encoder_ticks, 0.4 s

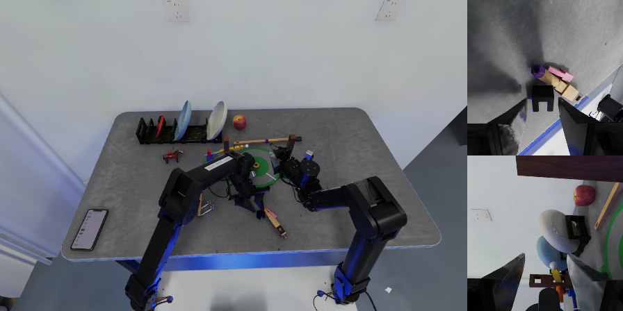R joints 17 104 40 64 -13 88, 457 -124 167, 87 49 -2, 0 -4 -100, 48. L joints -38 135 109 -65 40 -20, 279 -64 34, -43 -49 -75, -15 -79 60, 35. Camera -106 49 832, 63 -3 -78, -4 -100 1
2236,3228,2507,2771,1900,3044,48,1618,3589,3284,1306,2501,1818,35

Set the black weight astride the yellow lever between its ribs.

2236,3228,2507,2771,1900,3044,48,1609,3590,3262,1339,2502,1805,36
